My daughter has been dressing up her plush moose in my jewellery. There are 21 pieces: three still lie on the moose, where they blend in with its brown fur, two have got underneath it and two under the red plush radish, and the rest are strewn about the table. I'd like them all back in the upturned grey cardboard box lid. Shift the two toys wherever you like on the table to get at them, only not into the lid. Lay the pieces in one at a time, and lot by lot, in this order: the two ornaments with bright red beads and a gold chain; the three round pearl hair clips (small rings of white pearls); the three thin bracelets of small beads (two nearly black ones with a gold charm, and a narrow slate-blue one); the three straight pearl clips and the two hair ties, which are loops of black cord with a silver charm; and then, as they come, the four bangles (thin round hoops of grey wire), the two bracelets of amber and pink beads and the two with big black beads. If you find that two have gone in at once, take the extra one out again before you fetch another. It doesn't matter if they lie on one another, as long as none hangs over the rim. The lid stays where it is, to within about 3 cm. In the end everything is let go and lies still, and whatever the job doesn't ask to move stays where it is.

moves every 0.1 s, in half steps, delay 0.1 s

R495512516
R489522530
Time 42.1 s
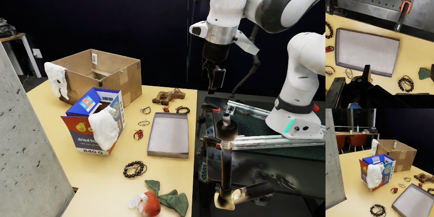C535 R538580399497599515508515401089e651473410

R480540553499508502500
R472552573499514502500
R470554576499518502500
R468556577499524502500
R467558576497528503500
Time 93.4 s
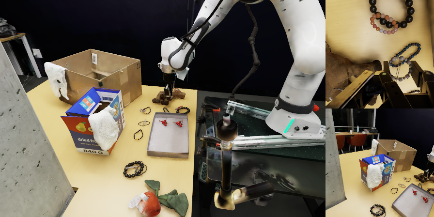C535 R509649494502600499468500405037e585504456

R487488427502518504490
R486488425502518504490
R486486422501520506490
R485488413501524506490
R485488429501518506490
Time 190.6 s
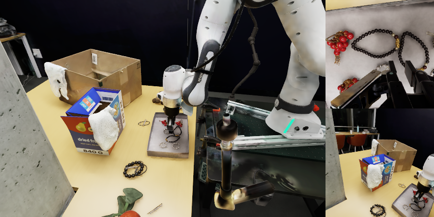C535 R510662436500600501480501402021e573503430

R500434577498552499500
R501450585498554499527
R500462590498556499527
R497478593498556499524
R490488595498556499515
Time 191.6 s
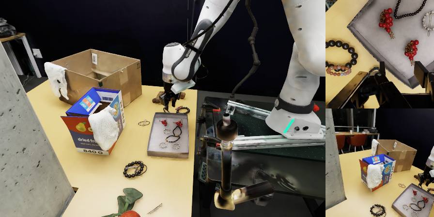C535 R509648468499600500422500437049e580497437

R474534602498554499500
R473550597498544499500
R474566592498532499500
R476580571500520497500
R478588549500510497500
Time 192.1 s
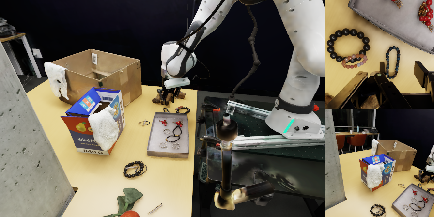C535 R507651484499600500408500462049e577503441

R480574531
R481566521
R481558518
R482546516
R482546516
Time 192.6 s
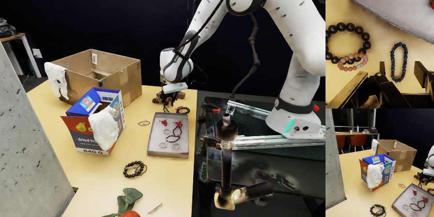C535 R507661488502600500407502464049e573510445

R482544516
R483540515
R483540515
R484540513
R484540513
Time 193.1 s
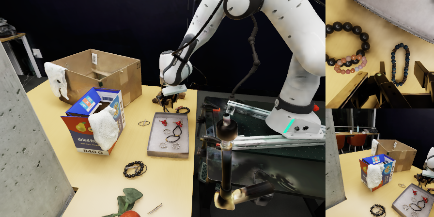C535 R507664488502600500407502464049e571513445

R484538513
R484536513
R483534512
R484530510
R484530510
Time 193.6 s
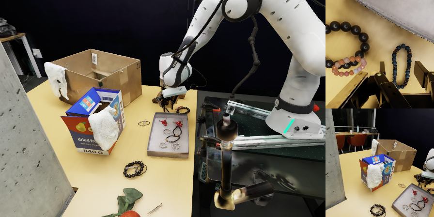C535 R507667488502600500407502464049e570515446

R484528510
R486528511
R486526511
R486526511
R486524511
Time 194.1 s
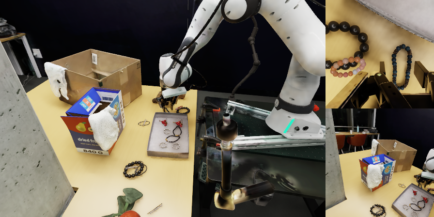C535 R507668488502600500407502464049e570516446

R484524510
R488522508
R492516507
R495508503
hold
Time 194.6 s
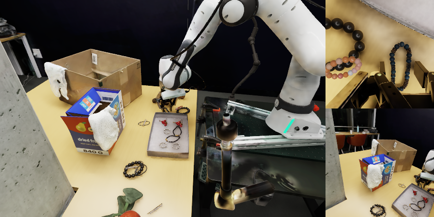C535 R505671490501600500406501466049e569519447

R498496499
R501494498
R504496498
R504496498
R504496498
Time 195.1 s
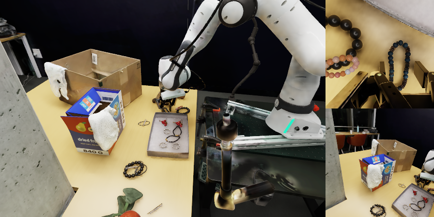C535 R504671490500600500406500465049e569520447

R504496498
R504496498
R504496498
R504496498
R504496498
R504496498
R504496498
R504496498
R504496498
R504496498
R504498498
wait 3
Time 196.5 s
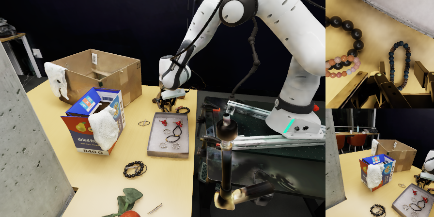C535 R505671490500600500406500465049e569519447

hold
R500500500500500500460
R500500500500500500460
R500500500500500500460
R500500500500500500464
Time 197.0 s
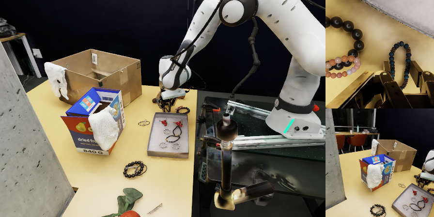C535 R505671490500600500406501465032e569519447

R500500500500500500473
R500500500500500500483
R500500500500500500484
R500500500500500500484
R500500500500500500484
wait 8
R500482500
R500464500
R501432498500494500490
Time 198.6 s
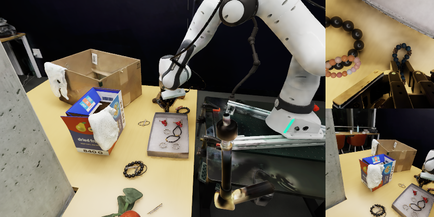C535 R505670490500600500406500465016e570518447

R503404497500490500490
R502410468500476500490
R502424440501462498490
R505456443503468497490
R505480427503464497490
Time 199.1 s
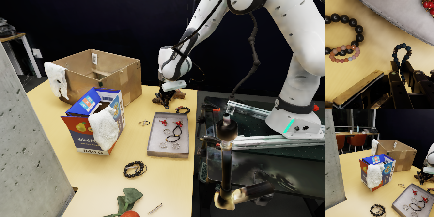C535 R503657488498600499410498457016e574510445

R503494420503460497490
R500500436504466498490
R496500432506462499490
R491498428506458502490
R490498443506464502490
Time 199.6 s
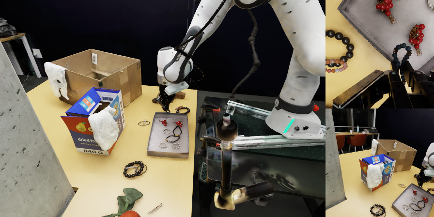C535 R503655471501600498423499437016e575505440

R489496434506464502490
R487496430506460502490
R488496442506466502490
R486498435505462504490
R485498429505458504490
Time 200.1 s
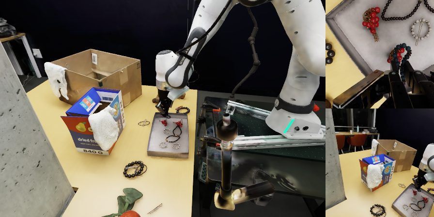C535 R502655459502600498437499422016e575504436

R487498443506466505490
R486498435506464505490
R484496428506460505490
R485496442505464504490
R484496433503462505490
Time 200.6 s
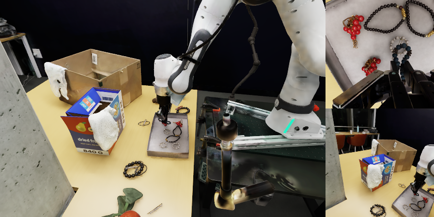C535 R501655446502600498456499410016e574503432

R483498432503460505490
R484498443503466505490
R485516452505476504490
R486528463506484505490
R484538472506490505490
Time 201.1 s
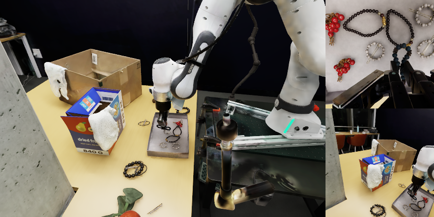C535 R500655433502600498475499403016e574502429

R484546485503494505490
R483550496503496505490
R481546505505498504490
R477540507506498505490
R474536507505498507490
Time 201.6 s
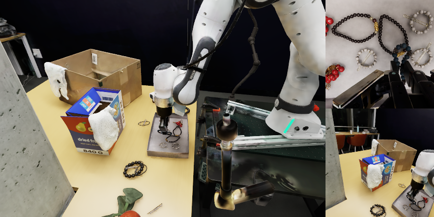C535 R502660428503600498479498402016e572505427

R471534507505498507490
R472534506506498505490
R472532506506498505490
R471532507506498505490
R472528506506498505515
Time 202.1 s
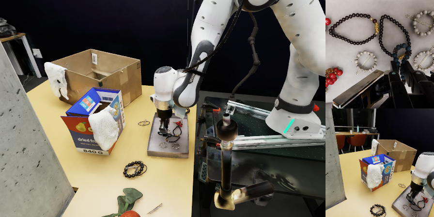C535 R502664428503600498479498402016e570507427

R472524506505500507515
R472520506505500507515
R474518507506500505507
R474516507505500504500
R474516507505500504500
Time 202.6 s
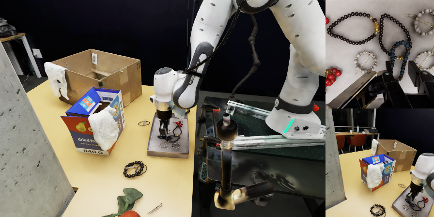C535 R501665428502600498479499402031e569508427

R478516505505500504500
R485514503
R492510501
R496502499
R500498500
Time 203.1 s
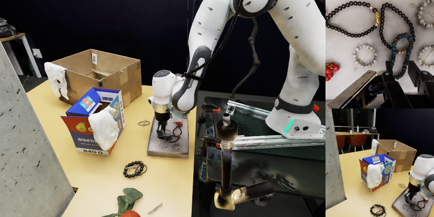C535 R499667429500600500480500402031e568511427

R502494501
R504494501
R504494501
R504494501
R504494498
R504494498
R504494498
R504494498
R506496499
R506496499
R506498499
R506498499
R506498499
hold
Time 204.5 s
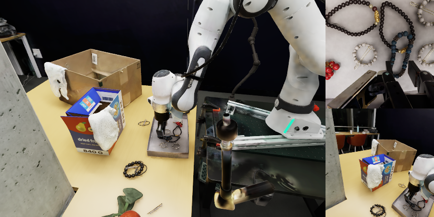C535 R498667429500600500479501402031e568511426

hold
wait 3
R495482491500496500500
R491462482500494500500
R486440463500478500500
R485424449498462499500
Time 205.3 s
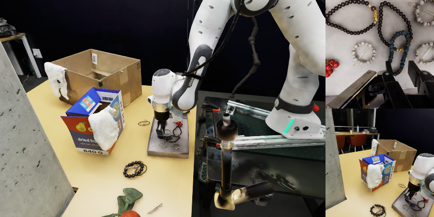C535 R497664428499600500481500402031e569509426

R483424435500450497494
R481430428500444497494
R478446423500444497495
R476462419500442497500
R480480442500458497500
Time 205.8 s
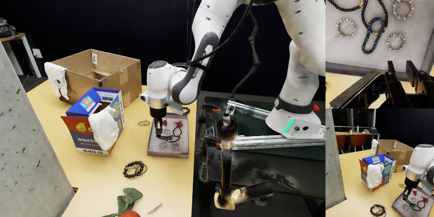C535 R493652415499600500510500400024e573502424

R471490441501458498500
R465496435501454498500
R467500448501462498500
R462506436501460498500
R458514428500456497500
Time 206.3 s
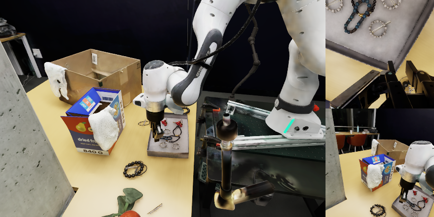C535 R491647403499600500535501406024e573502421

R461518443500464497500
R456520434500460497500
R453520431498456499500
R458520440498464499500
R458520440498468499500
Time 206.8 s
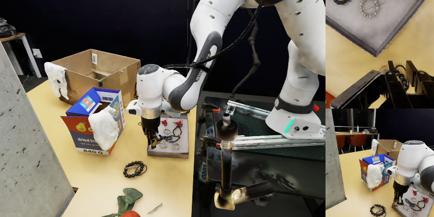C535 R487647392499600500556501417024e571504418

R462520446500472497500
R462518449500472497500
R464518453500476497500
R468518464498482499500
R471518469498488499500
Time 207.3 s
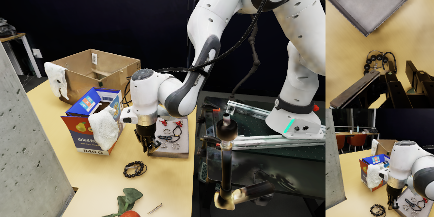C535 R483647383500600500568500427024e569508416

R473518473498492499500
R475518474
R475518474
R476518473
R476516473
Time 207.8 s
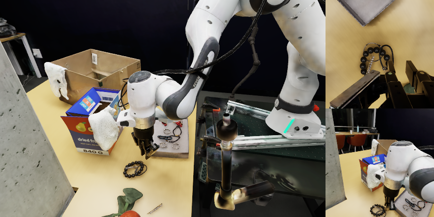C535 R481647379499600500570500429024e568509414

R479516478
R481516482
R483516489
R485516490
R485516490
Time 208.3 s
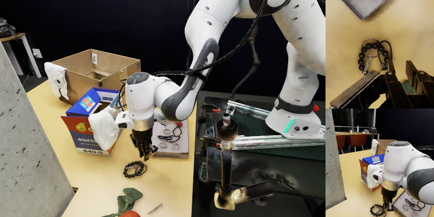C535 R480647377499600500571500430024e567511413

R486516492
R486516492
R489512494
R493508497
hold
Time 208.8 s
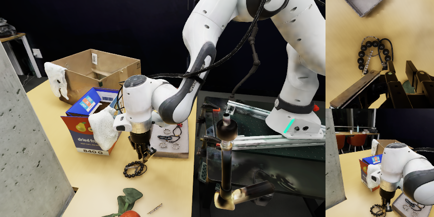C535 R479650376500600500571500430024e566513413

hold
R503496500
R504494501
R504496501
R504496501
R504496501
R504496501
R504496501
R504496501
R504496501
R504496501
R504496501
R504496501
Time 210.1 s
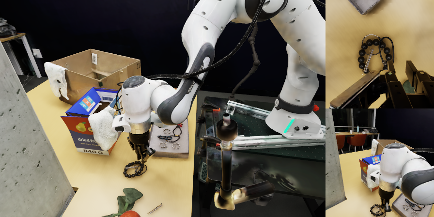C535 R478650376500600500571500430024e565514413

R504498501
R504498501
R504500501
hold
hold
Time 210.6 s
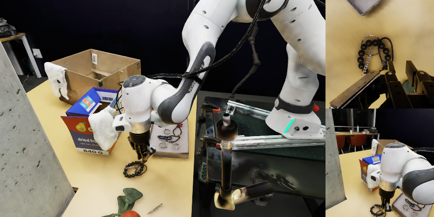C535 R478649376500600500571499430024e565513413

hold
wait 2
R483514512502490501500
R467528522502480501500
R456548529502472501500
R451562529500470500500
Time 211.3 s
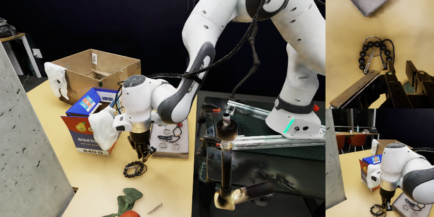C535 R478650377500600500574500433024e566513413

R455562520500476500500
R462566515500486500500
R467562509499492502500
R471552505
R473548501
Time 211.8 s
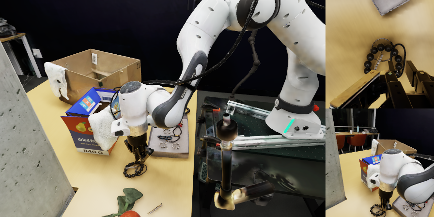C535 R475658381502600500582499443024e562520414

R473542501
R475538503
R475536503
R475536503
R475534503
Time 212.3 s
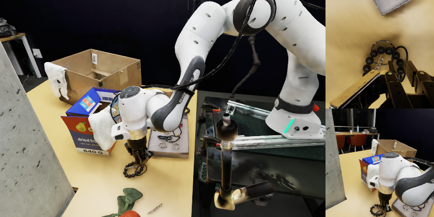C535 R475662381503600500582498443024e561524414

R476534501
R478532502501498506500
R478530502501498506500
R478528502501498506500
R476526501501498506500
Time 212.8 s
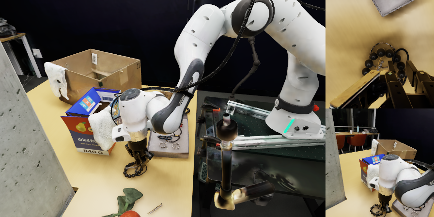C535 R475664381503600500582497443024e560525414

R476524501502498507500
R476522501502498507500
R477522500501498506500
R477520500501500506500
R480520499
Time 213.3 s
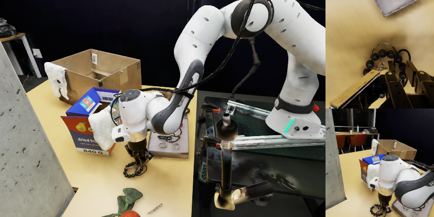C535 R475665382502600500583498444024e560526414

R486516499
R491508498
R497502497
hold
hold
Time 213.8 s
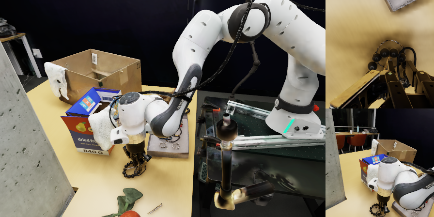C535 R472667382500600500583500444024e559529414

R504498498
R504498498
R504498498
hold
hold
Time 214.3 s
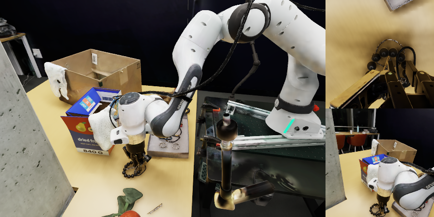C535 R472667381500600500582500443024e559529414

hold
hold
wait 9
R503498500500498500477
R503498500500498500477
R502498501500498500480
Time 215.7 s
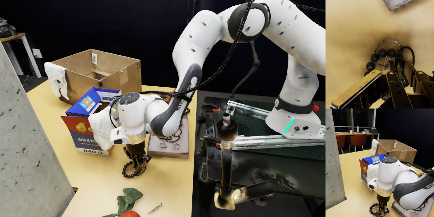C535 R472667381500600500582500443016e559529414

R502500504502498501489
R501500506
R501498506
R499498504
hold
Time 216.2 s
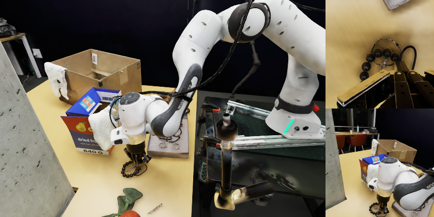C535 R473667381500600500583500444003e559529414

hold
hold
hold
hold
hold
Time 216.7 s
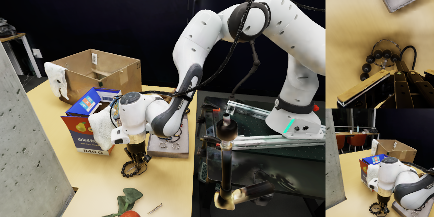C535 R473667382500600500583500444003e559529415

hold
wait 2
R500488497
R500474497
R501448498
R504426498
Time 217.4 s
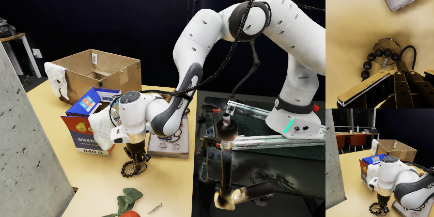C535 R472666382499600500583501444003e559527415

R507418498
R513418497
R518442497498502493498
R520468498496504492498
R521488496496504492498
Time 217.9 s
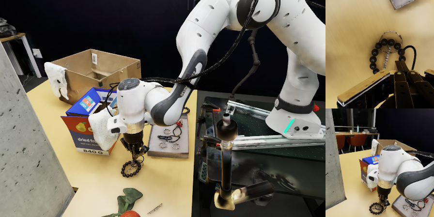C535 R470653382496600502584504445003e562519414

R518500497495504491498
R515502494493504492498
R512498492493504492498
R508498493495504493498
R504498495
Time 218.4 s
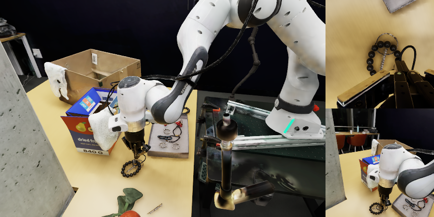C535 R472652382499600501583501444003e563518415

hold
R497500497
R494500498
R493500499
R494500501
R496500499
